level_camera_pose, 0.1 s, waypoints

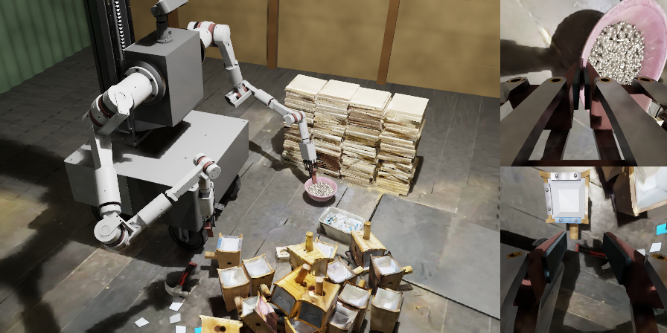R -139 1161 1297, 6 99 8, -8 9 -99, 43. L 304 1347 1853, 22 91 -35, 42 -41 -81, 4. Camera 1412, 0 56 83, 100 0 0
R465790574506599508492509401043 L576837713522591465542459419004

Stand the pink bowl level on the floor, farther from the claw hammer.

R466790574506599508492509401044 L576842713522591466541459419000
